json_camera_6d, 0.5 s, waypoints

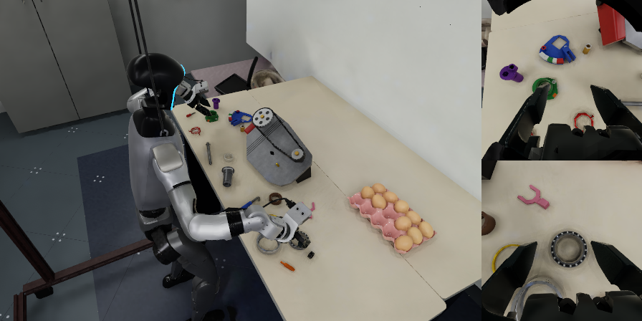R 170 217 992, 55 24 80, 59 57 -58, 80. L -134 -214 1394, 71 45 54, 15 66 -74, 66. Camera 863, 0 -74 -67
{"right": {"position": [0.170, 0.217, 0.992], "rotation": [0.591, -0.789, -0.168, 0.591, 0.566, -0.575], "gripper": 0.080}, "left": {"position": [-0.134, -0.214, 1.394], "rotation": [0.690, -0.605, -0.397, 0.149, 0.656, -0.739], "gripper": 0.066}}

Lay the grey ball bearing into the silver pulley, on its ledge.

{"right": {"position": [0.174, 0.238, 0.995], "rotation": [0.596, -0.786, -0.164, 0.575, 0.560, -0.597], "gripper": 0.082}, "left": {"position": [-0.134, -0.214, 1.394], "rotation": [0.690, -0.605, -0.398, 0.149, 0.656, -0.740], "gripper": 0.066}}
